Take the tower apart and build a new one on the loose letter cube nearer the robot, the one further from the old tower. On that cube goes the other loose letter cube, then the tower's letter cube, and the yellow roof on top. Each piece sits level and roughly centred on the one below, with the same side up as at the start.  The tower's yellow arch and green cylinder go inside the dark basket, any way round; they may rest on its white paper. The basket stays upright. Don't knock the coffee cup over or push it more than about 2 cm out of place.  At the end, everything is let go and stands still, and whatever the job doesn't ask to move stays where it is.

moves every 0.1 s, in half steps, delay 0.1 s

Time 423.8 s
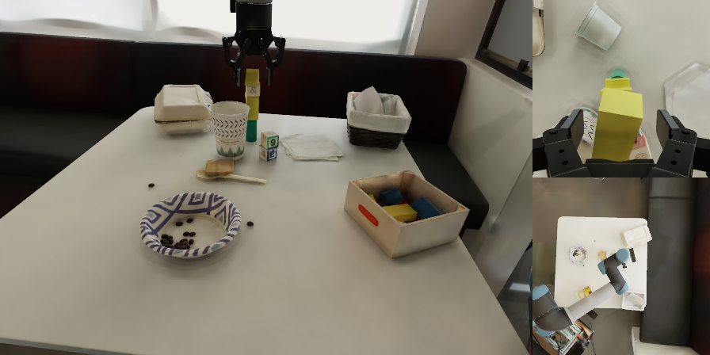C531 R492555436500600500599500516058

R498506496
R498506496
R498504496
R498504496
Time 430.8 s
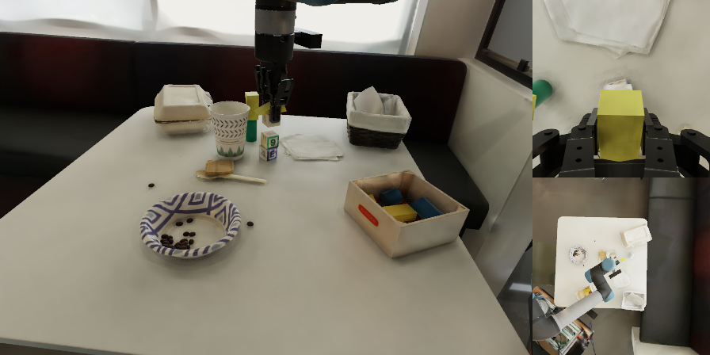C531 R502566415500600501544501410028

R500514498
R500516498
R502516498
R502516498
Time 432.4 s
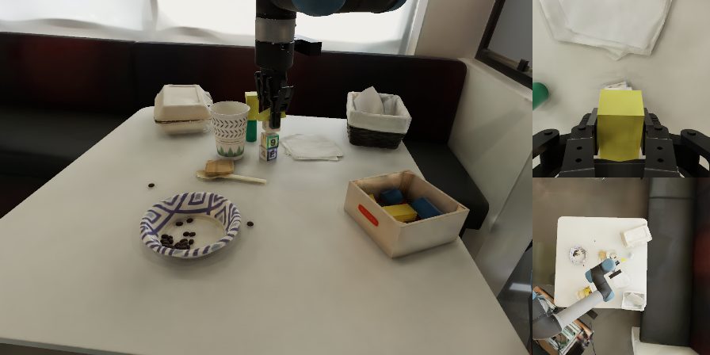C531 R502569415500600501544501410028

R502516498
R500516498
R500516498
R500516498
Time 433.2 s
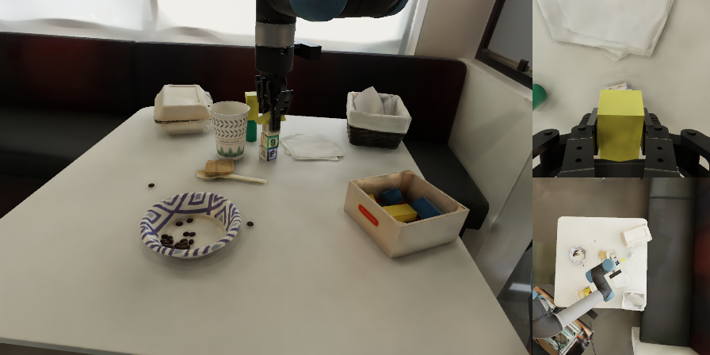C531 R502571415500600501544501410028

R502518496
R502518496
R500500500500500500490
hold
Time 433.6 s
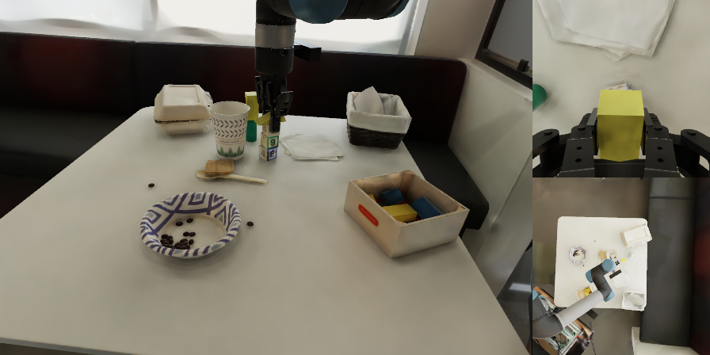C531 R502571415499600501544501410028

R500498500
hold
R500498500500500500527
R500498500500500500527
R500498500500500500527
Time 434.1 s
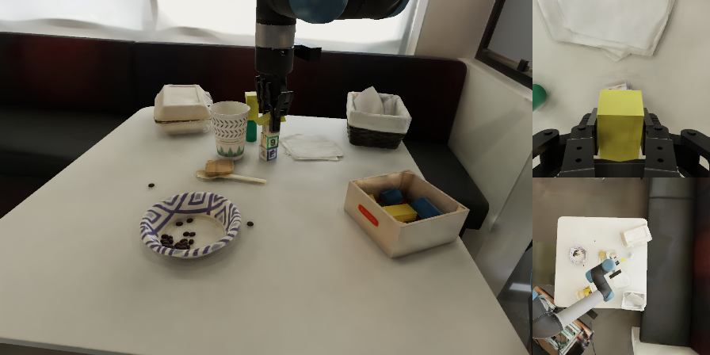C531 R502571415499600501544501410028

R500498500500500500527
R500476500500500500524
R500452498500500500509
R498416504
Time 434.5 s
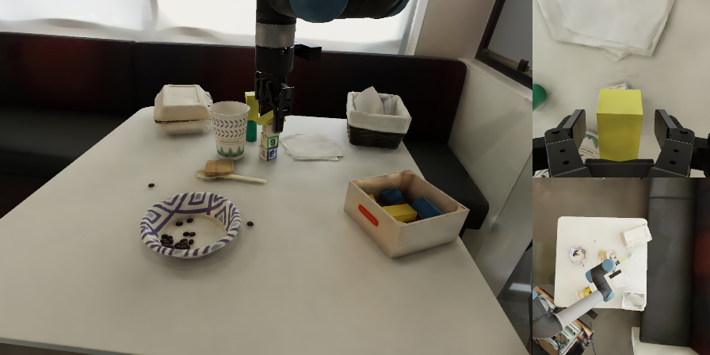C531 R502571415499600501544501410055

R497386508500498500500
R488386523500492500500
R483392536500486500500
R485422531500488500500
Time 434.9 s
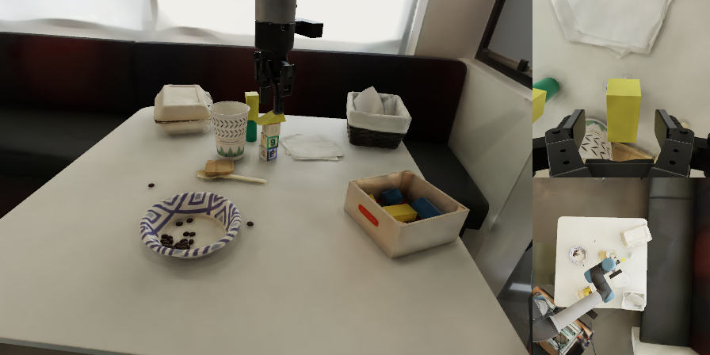C531 R502559416499600501545501411055

R488450523500490500500
R493472515
R495486508
R498494504
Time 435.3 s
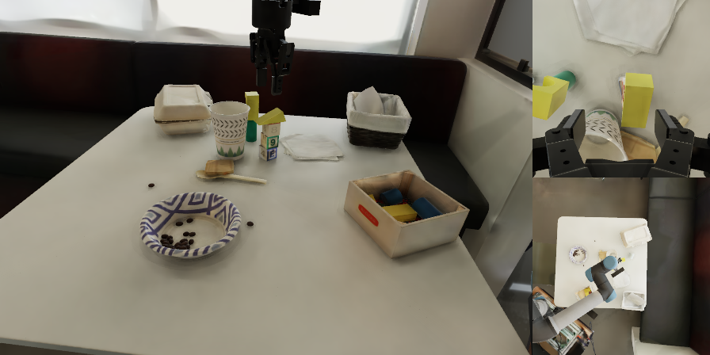C531 R500552419499600501549501413055

R498498502
hold
hold
R498502502500498500500
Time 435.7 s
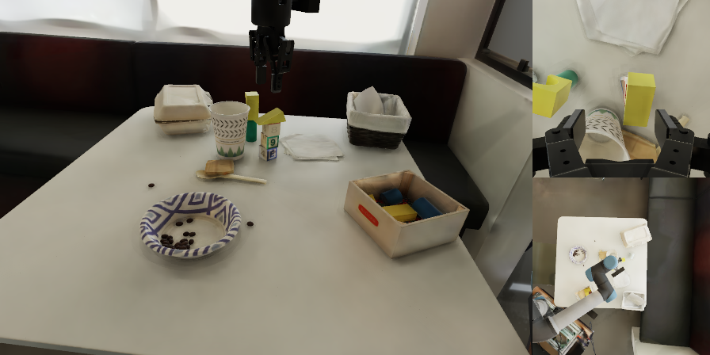C531 R500551419499600501549501413055

R498502504500492500500
R495502508500482500500
R491502515500468500500
R488502523500454498500
R484502529500442498500
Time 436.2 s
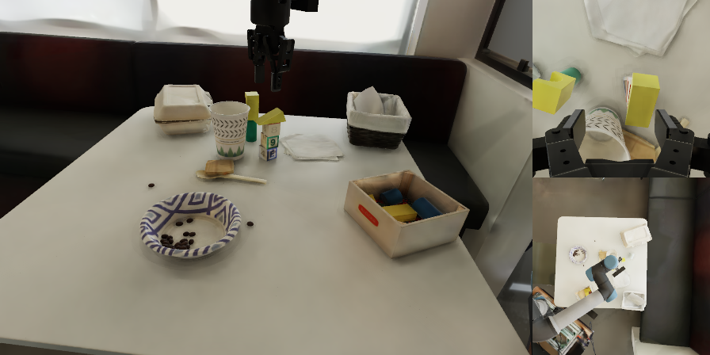C531 R500551420499600501555502417055

R483502534500432498500
R481504538500424498500
R479504542498416498500
R478504544498410498500
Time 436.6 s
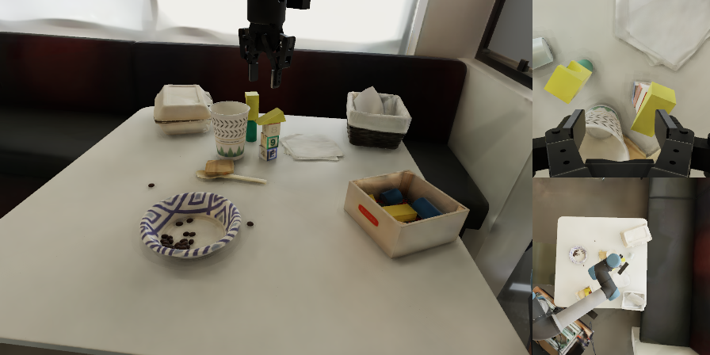C531 R498551424499600501575501434055

R476504544498408498500
R476506544498408498500
R478506544500410498500
R477506542500412498500
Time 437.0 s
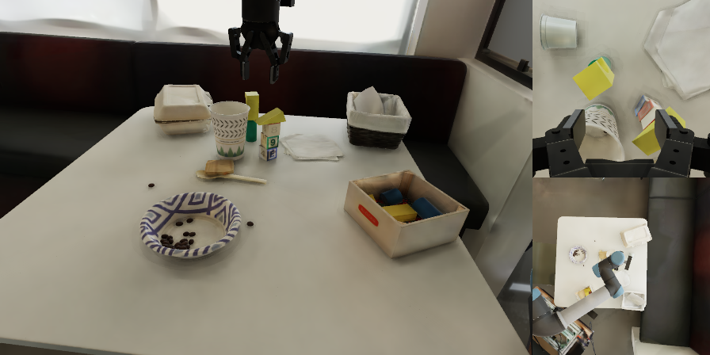C531 R495550430500600501594501467055

R479508538500418498500
R483508534500426498500
R484508527498436498500
R486506521498448500500
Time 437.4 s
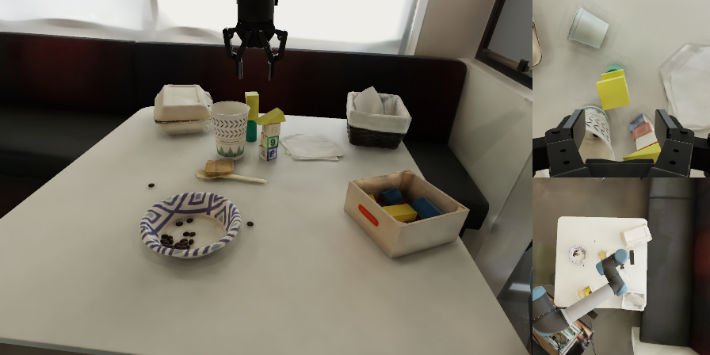C531 R493551435500600501600500501055

R489506515498462500500
R493506509498476500500
R496506504500486500500
R498506502500492500500
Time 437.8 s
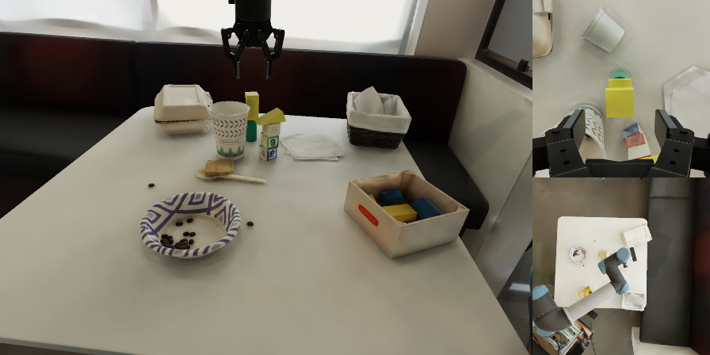C531 R491551437500600500598500519055

R500506500
R500506500
R500506500
R500504498
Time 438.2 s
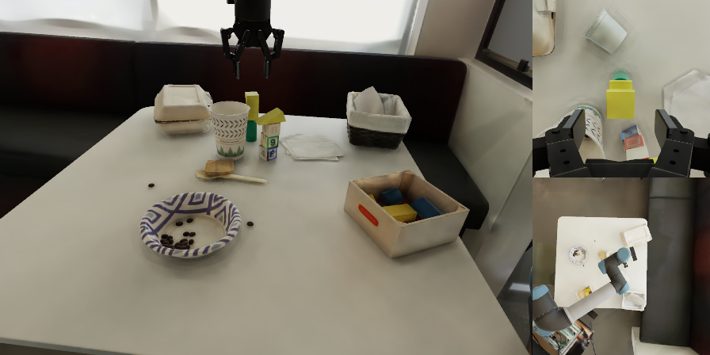C531 R491551437500600500598500522055

R500504498
hold
hold
hold
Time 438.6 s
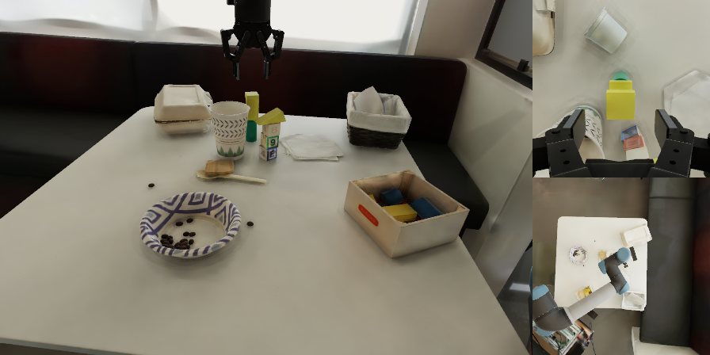C531 R491552437500600500598500522055

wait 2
R500506500
R500514500
R500522500500502498500
R500526500
R500528500
R500526500
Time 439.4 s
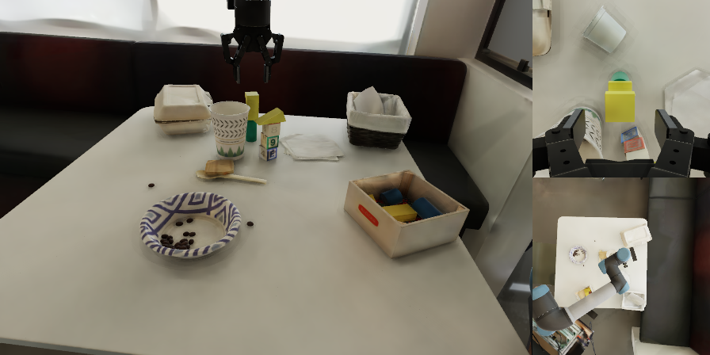C531 R491554437500600500598500521055

R500524500
R500522500
R500520500
R500520500
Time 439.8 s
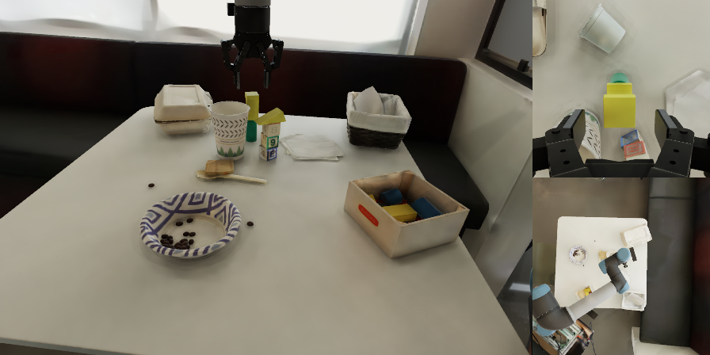C531 R491557437501600500598500521055

R500518500
R500516500
R500514500
R500512500
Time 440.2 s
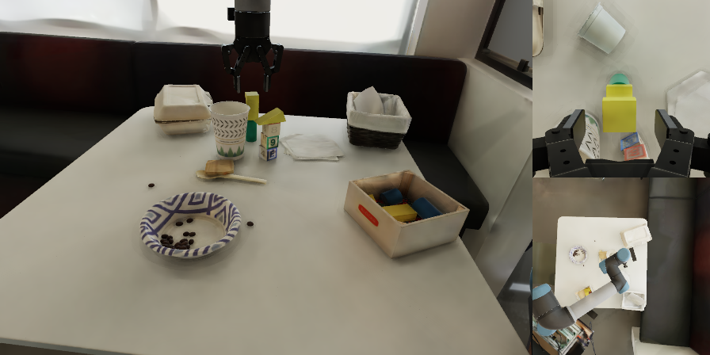C531 R491559437501600500598499520055

R500510500
R500508500
R500508500
R500508500
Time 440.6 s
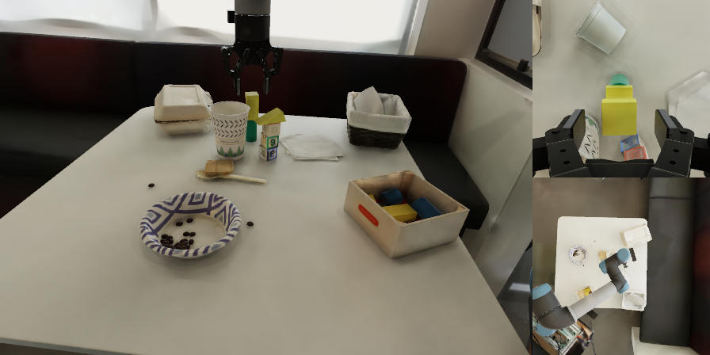C531 R491560437501600500598499520055

R500508500
R500508500
R498508500
R498508500
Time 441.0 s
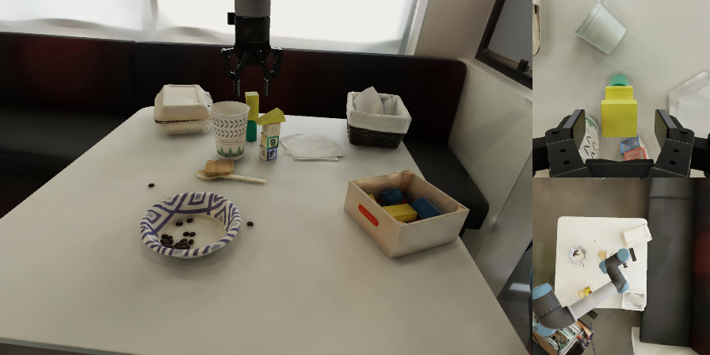C531 R491561437501600500598499520055

R498508500
R500508500
R500508500
R500508500
